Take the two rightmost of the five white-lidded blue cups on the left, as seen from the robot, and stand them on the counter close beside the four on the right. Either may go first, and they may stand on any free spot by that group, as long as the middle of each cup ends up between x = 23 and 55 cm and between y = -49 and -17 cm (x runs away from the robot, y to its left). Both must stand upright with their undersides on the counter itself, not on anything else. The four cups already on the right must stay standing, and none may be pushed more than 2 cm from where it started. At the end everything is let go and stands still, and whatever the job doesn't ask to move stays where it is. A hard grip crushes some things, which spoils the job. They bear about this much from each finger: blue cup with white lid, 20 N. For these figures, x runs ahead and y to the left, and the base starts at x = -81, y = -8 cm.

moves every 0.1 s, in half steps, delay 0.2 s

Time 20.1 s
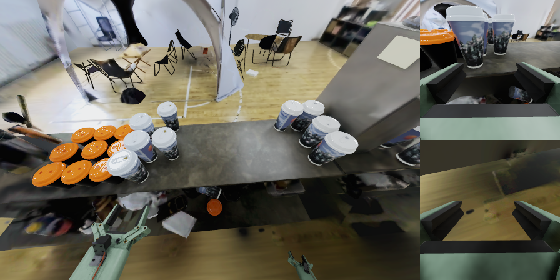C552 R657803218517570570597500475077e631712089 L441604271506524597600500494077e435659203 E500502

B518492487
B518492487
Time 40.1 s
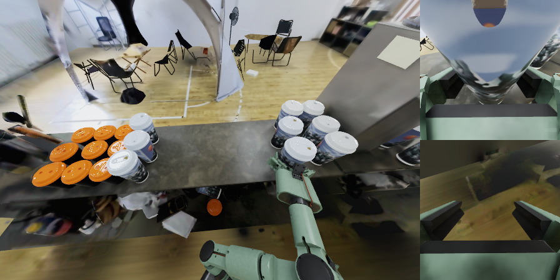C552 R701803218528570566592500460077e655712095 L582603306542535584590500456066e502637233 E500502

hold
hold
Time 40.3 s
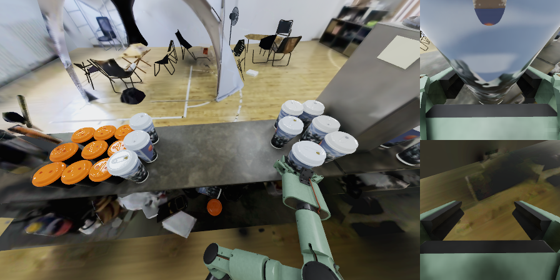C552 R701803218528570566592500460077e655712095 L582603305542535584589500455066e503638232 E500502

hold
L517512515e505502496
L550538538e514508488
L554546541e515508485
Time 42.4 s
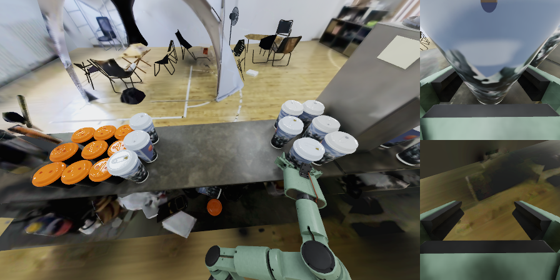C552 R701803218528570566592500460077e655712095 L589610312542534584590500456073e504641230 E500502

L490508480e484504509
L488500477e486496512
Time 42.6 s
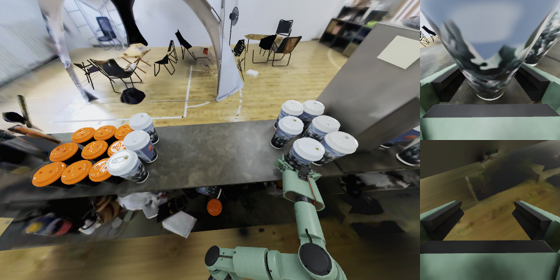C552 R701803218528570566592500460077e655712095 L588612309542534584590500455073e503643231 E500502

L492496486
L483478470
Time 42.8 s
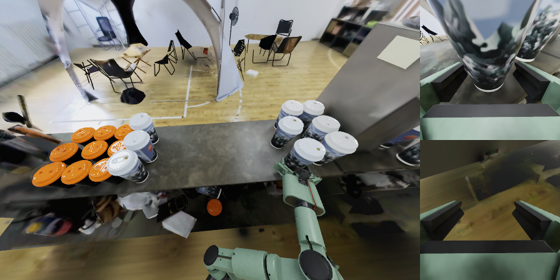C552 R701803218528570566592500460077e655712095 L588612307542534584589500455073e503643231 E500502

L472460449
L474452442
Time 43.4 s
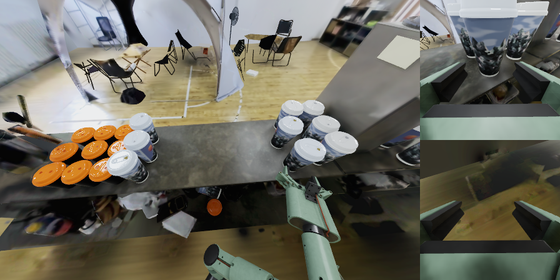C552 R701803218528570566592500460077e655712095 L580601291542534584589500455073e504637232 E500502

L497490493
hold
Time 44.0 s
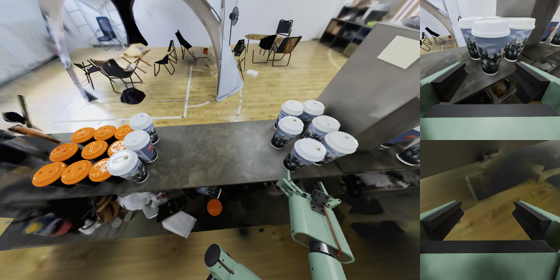C552 R701803218528570566592500460077e655712095 L577596288542533585590500456073e504634232 E500502

hold
hold
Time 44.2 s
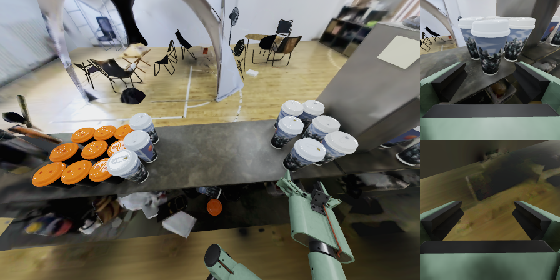C552 R701803218528570566592500460077e655712095 L577596288542533585590500456073e504634232 E500502

hold
hold
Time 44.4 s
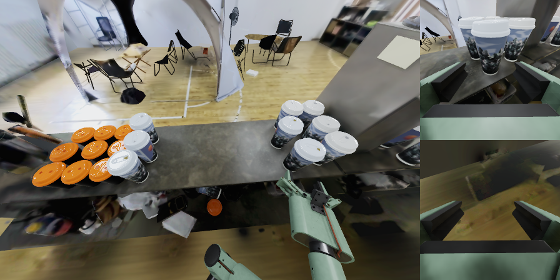C552 R701803218528570566592500460077e655712095 L577597288542533585590500456073e504634232 E500502

hold
hold
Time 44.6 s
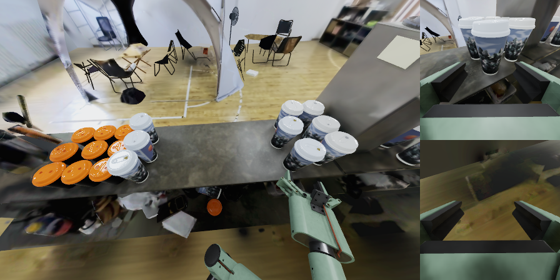C552 R701803218528570566592500460077e655712095 L577597288542533585590500456073e504634232 E500502

hold
hold
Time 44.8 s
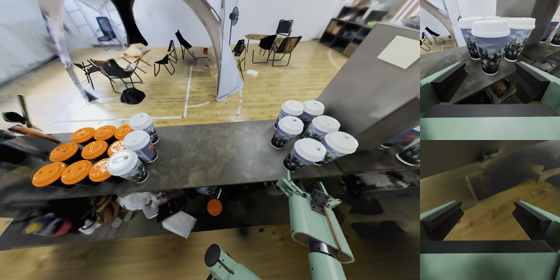C552 R701803218528570566592500460077e655712095 L577597288542533585590500456073e504634232 E500502

done
